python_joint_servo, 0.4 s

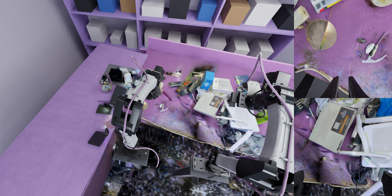R joints -13 75 90 -79 -5 -10, 274 -276 274, 45 -1 -89, -2 -100 0, 90. L joints -13 94 77 -66 -3 -40, 316 166 124, 14 3 -99, 45 -89 3, 11. Camera -121 114 831, 52 10 -85, 18 -98 0
right.servo_j([-0.229, 1.306, 1.568, -1.378, -0.093, -0.182])
right.gripper.move(0.090)
left.servo_j([-0.230, 1.644, 1.349, -1.148, -0.061, -0.695])
left.gripper.move(0.011)

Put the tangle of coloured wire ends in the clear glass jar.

left.servo_j([-0.296, 1.855, 1.386, -1.079, -0.020, -1.009])
left.gripper.move(0.010)
